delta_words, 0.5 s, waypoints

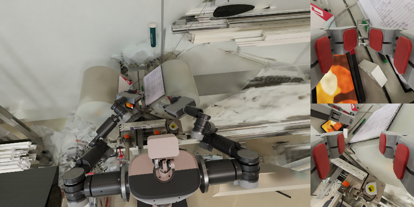R 30 1038 720, -44 62 65, 83 0 56, 71. L -169 1186 908, 21 65 73, 96 0 -28, 16. Camera 1428, -2 83 56, 100 3 0

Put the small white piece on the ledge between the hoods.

R right 0 tipaway 0 close 1 L right 1 down 24 away 15 tipaway 0 close 1
